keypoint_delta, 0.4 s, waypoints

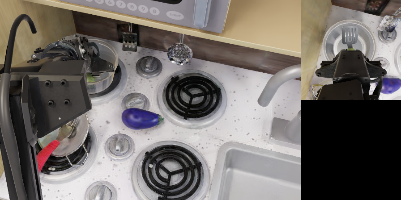R -112 587 462, 3 87 49, 100 -1 -4, 19. Camera 648, 0 83 56, 100 0 0

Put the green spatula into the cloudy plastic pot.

R500506503514502496483502497
